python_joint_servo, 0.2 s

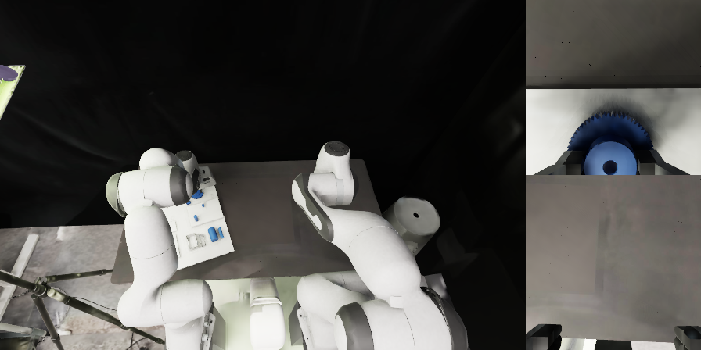R joints 0 -39 0 -159 -1 120 44, 331 -251 311, 1 -1 -100, 2 -100 1, 78. L joints 4 33 -2 -124 4 157 27, 557 263 28, 0 0 -100, 28 -96 0, 33. Camera -178 -7 1208, 57 -4 -82, -6 -100 1
right.servo_j([0.002, -0.677, -0.003, -2.767, -0.011, 2.098, 0.775])
right.gripper.move(0.078)
left.servo_j([0.068, 0.583, -0.042, -2.158, 0.065, 2.744, 0.480])
left.gripper.move(0.033)

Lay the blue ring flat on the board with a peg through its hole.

left.servo_j([0.071, 0.556, -0.044, -2.169, 0.063, 2.727, 0.482])
left.gripper.move(0.028)
